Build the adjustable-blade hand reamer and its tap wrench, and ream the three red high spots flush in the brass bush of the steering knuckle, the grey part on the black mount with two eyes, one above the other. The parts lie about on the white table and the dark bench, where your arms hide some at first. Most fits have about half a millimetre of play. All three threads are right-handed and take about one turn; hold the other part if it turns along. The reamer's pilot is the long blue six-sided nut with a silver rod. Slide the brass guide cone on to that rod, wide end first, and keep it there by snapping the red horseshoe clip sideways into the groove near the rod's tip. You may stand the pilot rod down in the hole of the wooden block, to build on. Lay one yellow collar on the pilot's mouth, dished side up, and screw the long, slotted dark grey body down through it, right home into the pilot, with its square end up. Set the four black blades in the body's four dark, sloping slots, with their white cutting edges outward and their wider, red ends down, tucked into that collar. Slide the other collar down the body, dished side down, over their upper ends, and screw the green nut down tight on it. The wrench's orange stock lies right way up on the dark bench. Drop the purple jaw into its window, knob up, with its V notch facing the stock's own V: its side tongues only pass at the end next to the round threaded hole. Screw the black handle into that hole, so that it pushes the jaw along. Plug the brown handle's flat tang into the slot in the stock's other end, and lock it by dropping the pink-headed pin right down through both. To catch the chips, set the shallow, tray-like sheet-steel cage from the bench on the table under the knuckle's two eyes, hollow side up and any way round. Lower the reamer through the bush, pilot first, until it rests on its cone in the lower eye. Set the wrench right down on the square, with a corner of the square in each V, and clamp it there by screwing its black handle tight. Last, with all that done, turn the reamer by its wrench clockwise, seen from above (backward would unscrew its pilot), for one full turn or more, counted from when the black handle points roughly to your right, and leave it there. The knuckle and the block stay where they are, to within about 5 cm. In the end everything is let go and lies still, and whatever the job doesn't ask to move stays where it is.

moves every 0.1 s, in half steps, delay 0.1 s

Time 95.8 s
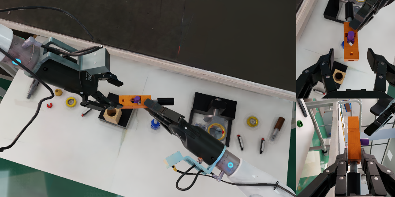C568 R501662310420493560512401505022e582656199 L486652310562579500505495400062e403564264

hold
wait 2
L508510499502498500490
L516522497502498500490
L516528497502498500493
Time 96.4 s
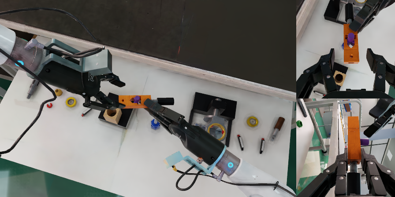C568 R501662310420493560512401505022e582656199 L488653309562578501506496400057e402564264

L514528497
L512524498
L510520498
L508516499
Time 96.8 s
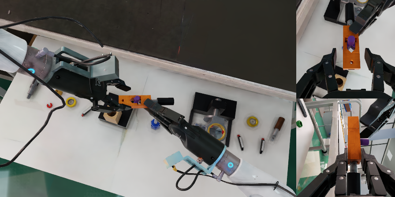C568 R501662310420493560512401505022e582656199 L491657309563578502506497400053e401565264

L506516499
L504514499
L506514497
L508514499
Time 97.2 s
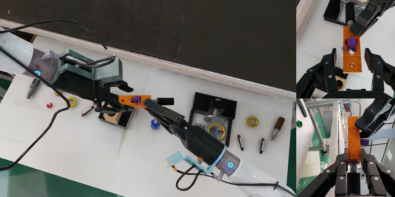C568 R501662310420493560512401505022e582656199 L493660309563578502506497400053e402566265

L504512497
L500506498
L498504498
L498504498498498502460
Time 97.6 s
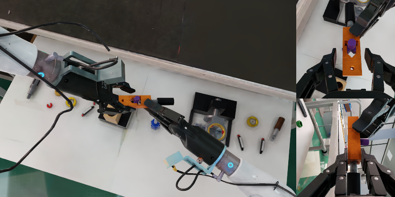C568 R501662310420493560512401505022e582656199 L494661309563578502506497400053e402567265

L498504498498498502460
L500502498500500500460
L498500500500500500468
L498500502500500500468
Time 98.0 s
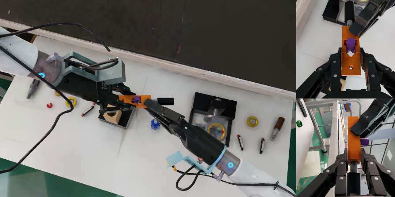C568 R501662310420493560512401505022e582656199 L494661309562578502507497400032e402566265

L500500502500500500468
hold
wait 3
R500500500500500500518
R500500500500500500518
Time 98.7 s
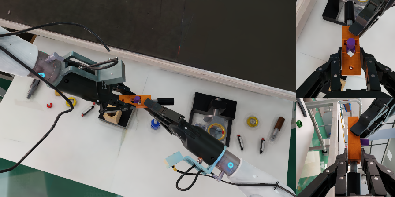C568 R501662310420493560512401505022e582656199 L494661309562578501507497400032e402567265

R500500500500500500515
R500504500 L502498498
R500504500 L502498498
R500504502 L502498498
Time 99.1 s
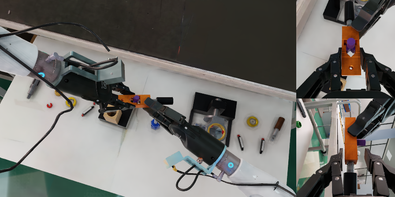C568 R501661309420492560513401504038e582656199 L493662309562579502507497400032e402567265

R500504502
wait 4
R514502489
R530502478
R543504469498500500507
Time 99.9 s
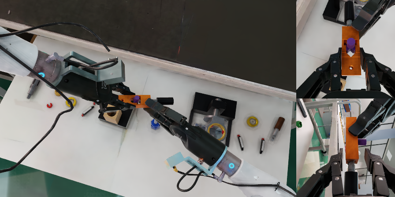C568 R502661308420492560513401504038e583655198 L493662309562578502507497400032e402567265

R545506467498500500507
R553510470499500494505 L502502498
R562514474498500490500 L502504498
R571518487495500485500 L504508497
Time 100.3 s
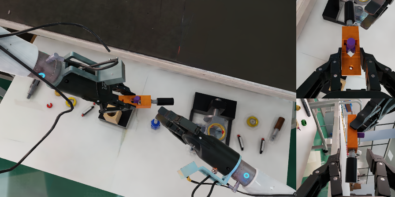C568 R512663302420495560510401505045e588653194 L494662309562578501506497400032e402567265

R573522496494500479500 L504512497500502500490
R565518502496500478500 L501514494
R563520500494500477500 L508526490498504498490
R567522500491500475500 L517538483497506496490
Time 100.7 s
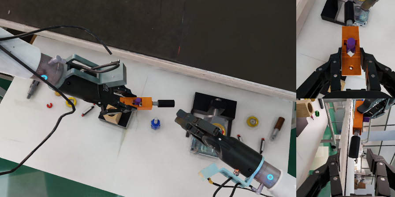C568 R525667302420508560498401510045e597645193 L495664308562578500505497400032e402568266

R574522504493500473500 L519546480495506497490
R545512504497500482500 L512526488
R547512501495500485500 L514530487498504498490
R559522499492502479500 L521542482499506496490
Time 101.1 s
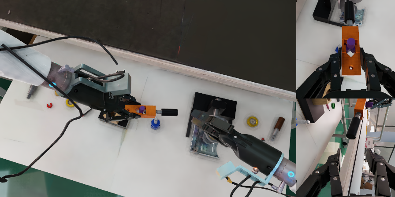C568 R537670302422522559483403515045e605637194 L498671304564577496501494400032e403573268

R566518504492502477500 L520548476497506496490
R564518502492502477500 L520544478497506496490
R570518503491504475500 L523546479499506496490
R572518505491504475500 L521548480497506496490
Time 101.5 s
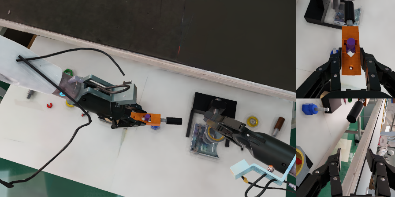C568 R549675303428538558469407522045e610630195 L502680300566575492496494400032e404580270

R572518505491504475500 L522548477497506496490
R572520505489504476500 L524550475500506498490
R560516503492502479500 L520542478500504498490
R560516505492502477500 L518544478500506498490
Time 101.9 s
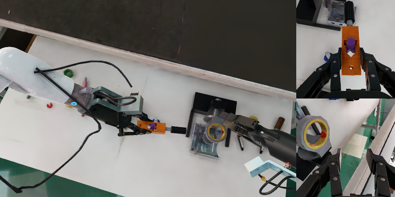C568 R563679304437553557455416530045e613622197 L506689296567573489491493401032e406587272

R564526502489504476500 L522550477500506498490
R562522505492504477500 L522550476500504498490
R560528503490504478500 L522548477502504498490e504544499
R562534503489504474500 L524552475502504498490e506548499
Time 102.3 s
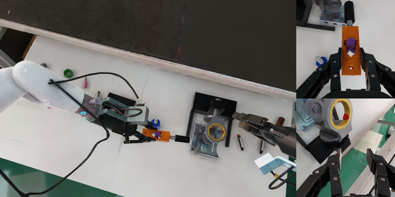C568 R575685304449567554443427537045e615617201 L510699292568572487488494401032e408594273

R554532504489504476500 L520550474502504498490
R550532505492502477500 L521550472502506498490
R554536504491502475500 L525556473502506498490
R545528502492502481500 L520548476
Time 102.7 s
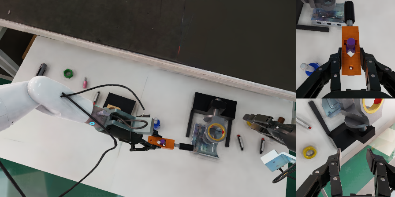C568 R587693304464579549433441545045e614614205 L515709287569571486484496401032e410603273

R543526504492502481500 L518546478502502500490
R556536504489502476500 L521548480506504499490
R554536504491500475500 L521548472504506499490
R552534504494502477500 L518542476
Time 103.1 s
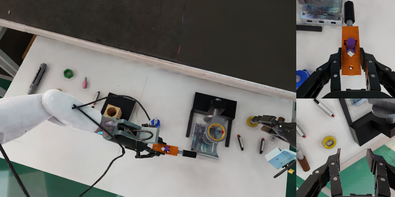C568 R598700305478587544426456550045e613613210 L519719282569571486482498402032e413610273

R556536504493502475500 L516538487502502500490
R545530504494500479500 L510530490
R544530506496500478500 L506522491
R554536504496500476500 L505520495
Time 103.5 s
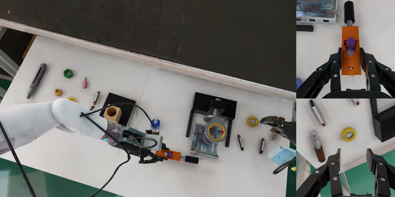C568 R610706306493591541420471553045e612613214 L522726279569571485480499402032e415616272

R553538502495500474500 L503520495502500502490
R547534503496500478500 L503514493
R535528504497496482500 L501510494
R531524500497498484500 L499508494
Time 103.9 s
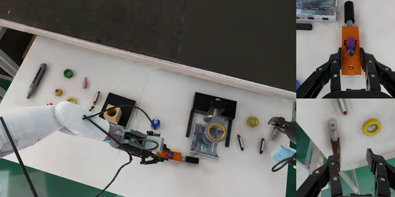C568 R620713307509592538417486554045e609615217 L522728279569571487481500402032e416618272

R524522499498500488500e491520504 L499508496
R518518501500498490500 L499506496
R507512497 L499504496
R507510497499500496500 L501502494
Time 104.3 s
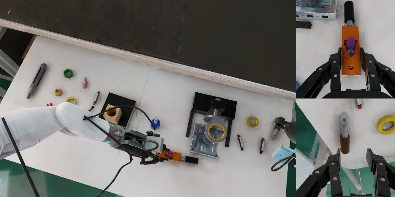C568 R625717307516591538416493553045e608618218 L522730280569572487481500402032e417618272

R512508500499500496500 L501504494
R512510498499498494500 L501504494
R510510498499498494500 L501504496
R510512498499500494500
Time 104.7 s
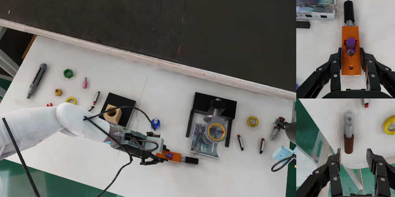C568 R628718307519591538415496553045e607619218 L522730279569571486481500402032e417619272

R508510499 L500504498
R504508497 L499504496
R502504498 L499502496
hold
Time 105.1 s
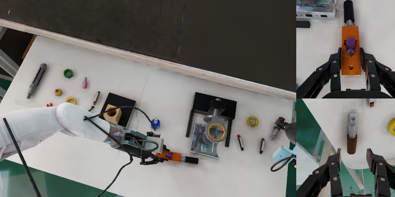C568 R629719307521590537415498553045e607620219 L522730279569572487481500402032e417619272

hold
L500500498500502500516
L500500498500502500516
L500502500500500500514
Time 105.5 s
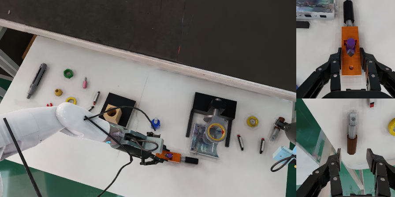C568 R629719307521590537415498553045e607620219 L522730279569571486480500402038e417619272

hold
hold
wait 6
L492482501
L484466503
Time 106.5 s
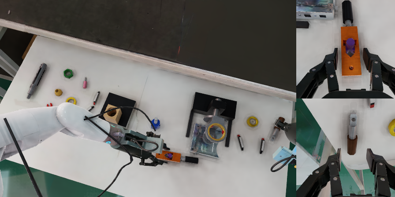C568 R629719307521590537415498553045e607620219 L522730278569571486480500402047e416618272

L477458508
L473456507
L463454517508506499500
L453452529516512499500
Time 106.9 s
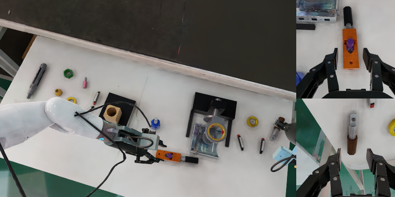C568 R629719307521590537415498553045e607620219 L518721280569571486479501402047e411612272

L439448546524516499500
L435442555530520498500
L430444558531520500481
L428444558531520502481
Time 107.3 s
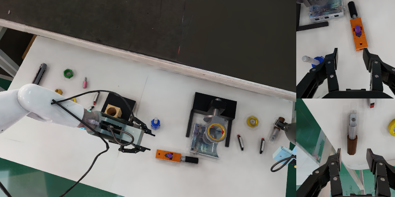C568 R629719307521590537415498553045e607620219 L505711290568573491467519408044e403604269

L433446555531518502487
L437450553531516502500
L440454550529516505500
L440454548528518507500
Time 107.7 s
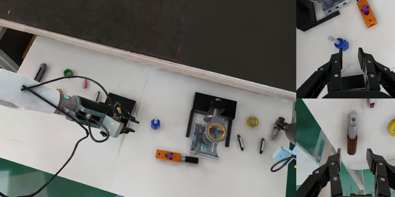C568 R629719307521590537415498553045e607620219 L491701302566575499455539420029e395597265

L438450550530518509500
L437450553532516508500e471480477
L440472548530516511500e478490482
L441494544527516515500
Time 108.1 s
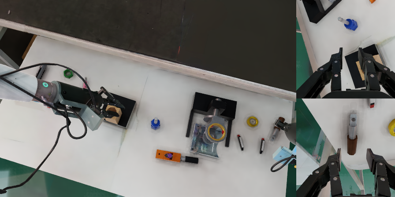C568 R629719307521590537415498553045e607620219 L478692313562578508443552437029e391592262

L459500530516510511500
L461514532514508512500
L454532535517510515500
L459532532517508513500
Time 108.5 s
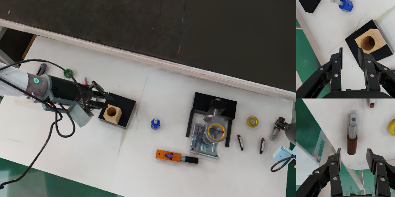C568 R629719307521590537415498553045e607620219 L469693320555582515433555450029e389591261

L461532530515508513500
L454536535517510517500
L461530530515508515500
L463530529513510516500
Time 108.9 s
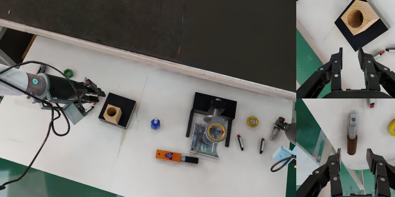C568 R629719307521590537415498553045e607620219 L460700328548585522424552461029e389592261

L458536534516512517500
L457534532515510515500e502518502
L457534531516512517500
L454534539518514519500
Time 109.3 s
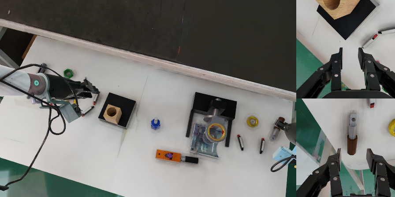C568 R629719307521590537415498553045e607620219 L451707334540588527416547473029e390594261

L462530534514512518500
L461532532514510518500
L460532534516512519500
L468526522511510514500
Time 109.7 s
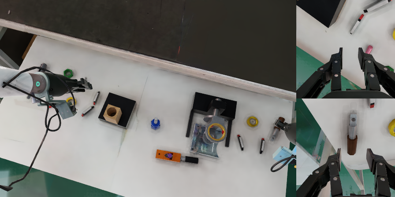C568 R629719307521590537415498553045e607620219 L442714342531589535408537486029e391596262

L477520519508510513500
L475518521508508513500
L479518518508508513500
L482516514506506509500
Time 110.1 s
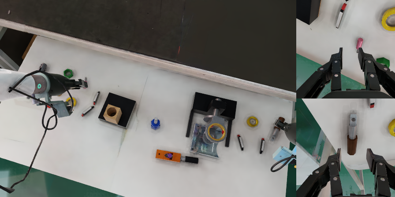C568 R629719307521590537415498553045e607620219 L436718347524589539404529494029e392598263

L488512510503504507500
L491506508
L495504507503502504500
L491506508505504503500
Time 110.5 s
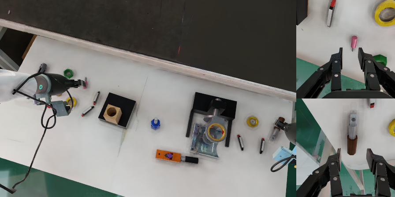C568 R629719307521590537415498553045e607620219 L434720349521589541403524497029e393599264

L491510506503504506500
L489510506503502506500
L492506510503504506500
L496504503
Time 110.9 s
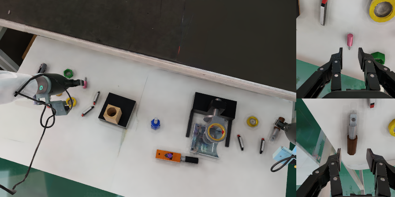C568 R629719307521590537415498553045e607620219 L432721351519588543402521500029e394599264

hold
hold
hold
R503512504 L504514501
R505526507 L509526506
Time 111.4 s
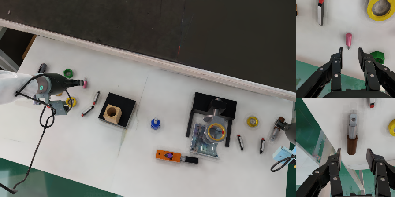C568 R629720307521590537415498553045e607620219 L431722351519589543402520501029e394600264

R506534509 L512530510
R504532509 L512526512
R501524508 L510520508
R501518508 L507516507
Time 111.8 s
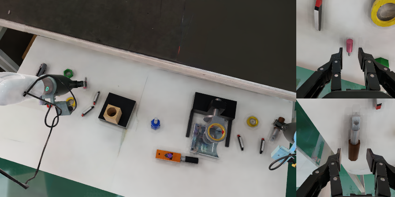C568 R631726309522590537415498553045e604622221 L433728353518589542402520501029e398604266

R501516508 L505512507
R501514506 L503510507
R499514506 L503508507
R501510504 L503506506
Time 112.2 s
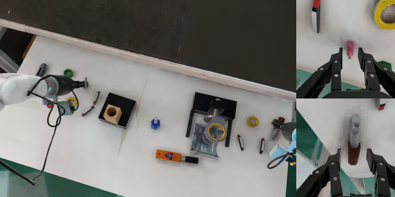C568 R632729310521590537415498553045e603624222 L433731354518589542402520502029e400607267

R499510504 L505508503
R501512506 L503510506
R501508504 L503508504
R498502502 L502502502
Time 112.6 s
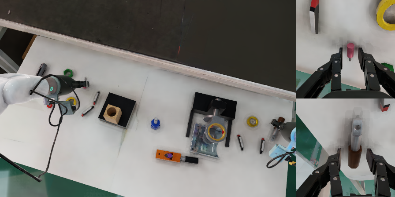C568 R632731310521590537415498553045e602624224 L434732355519589543402520502029e401608267

hold
hold
hold
R500500502500500498460 L502500502500500498471
R500500502500500498460 L502500502500500498471
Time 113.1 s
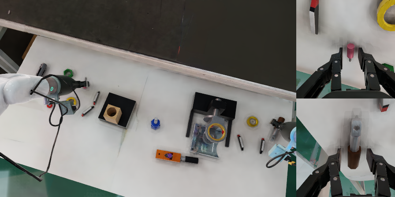C568 R632731311522590537415498553039e601624224 L434732355519589543402520502023e401609267

R498500500500500500468 L500500498500500500483
R500498500500500500479 L500502498500500500488
R502500500500500500479 L500500500500502500488
R502500500500500500479 L498500500500500500488
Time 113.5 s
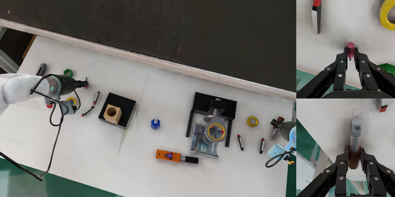C568 R632731311522590537415499553022e601625224 L435732355519588543402521502013e401609267

hold
hold
hold
hold
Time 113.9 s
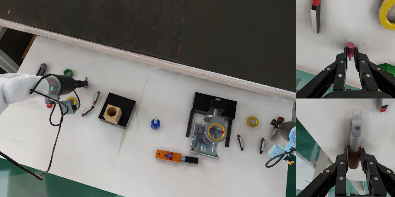C568 R632731311522590537415499553022e601624224 L435732355519588543402521501013e401609267

R500480498498500500490 L500490498
R495460497496498501490 L501480496
R483442495495492505490 L501476496497498496490
R471438487491488508490 L500478492497498494490
R477448488493492505490 L501484494499498494490
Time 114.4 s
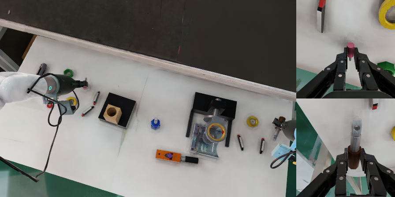C568 R629724309518592534413499550022e603620225 L435729353520589541402522501013e400607267

R472446493495492505490 L502486491497498494490
R464444484493486507490 L505486485495496493490
R464438484493486507490 L505486485496494491490
R478456490495492505490 L504488491499496492490
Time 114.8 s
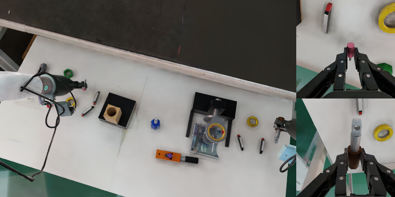C568 R623713305511595530410497543022e606613226 L436727350524589539403526499013e397605265

R474456493497490505490 L505490485497496493490
R466446484495486507490 L508490476492496489490
R465440486495484507490 L507488474492494487490
R465440486497486505490 L506488477493492487490
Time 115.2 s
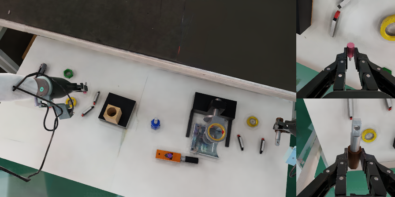C568 R617703302504596526406495535022e607607226 L437725346528589536405532496013e394605263

R463438485497486507490e512452498 L507490470493494487490
R462436483497484507490e511446496 L507490470493494487490
R480454490499490504490 L505492483494496491490
R476456492501488504490 L506492480494496491490
